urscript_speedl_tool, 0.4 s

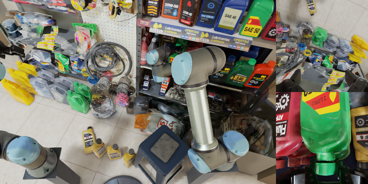R 276 835 996, 64 29 71, -74 0 67, 39. L -578 610 646, 0 87 49, -100 3 -4, 88. Camera 1635, 0 81 59, 100 0 0

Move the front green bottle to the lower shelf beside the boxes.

speedl(in_tool([-0.024, -0.014, -0.038, 0.00, 0.00, 0.00]), a=5) # right
rq_move(255) # right
speedl(in_tool([0.000, 0.000, 0.000, 0.00, 0.00, 0.00]), a=5) # left
rq_move(0) # left
